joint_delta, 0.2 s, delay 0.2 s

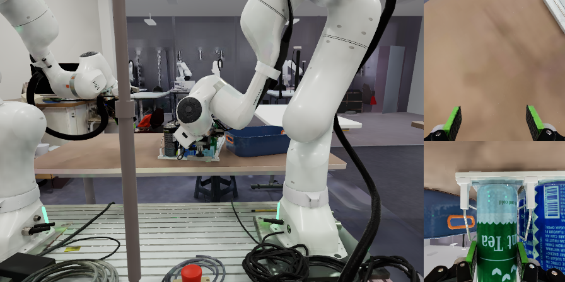R joints 61 -19 12 -164 -81 117 -37, 303 -138 97, 90 -14 -41, 17 99 2, 53. L joints -21 -17 -1 -158 -1 171 13, 470 223 104, 48 -18 -86, -54 -83 -12, 84. Camera -707 -141 320, 97 -1 -24, -1 -100 -1

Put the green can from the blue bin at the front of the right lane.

R501503502500500499504465
